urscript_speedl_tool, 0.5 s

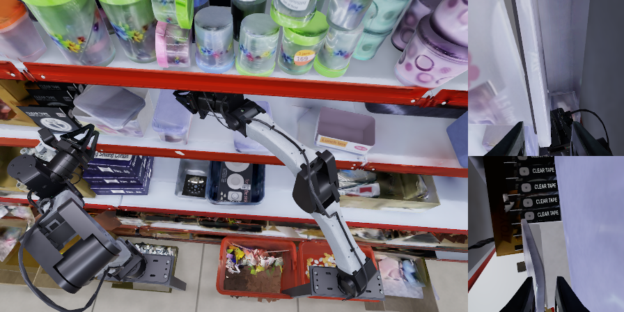R -149 608 549, -88 25 41, 22 97 -10, 17. L -378 615 417, 40 -1 92, 9 -99 -5, 33. Camera 743, 2 87 49, 100 -3 0

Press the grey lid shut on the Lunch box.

speedl(in_tool([0.002, 0.065, 0.013, -0.11, -0.01, 0.05]), a=5) # right
rq_move(211) # right
speedl(in_tool([0.001, 0.001, 0.001, 0.00, -0.01, -0.01]), a=5) # left
rq_move(172) # left
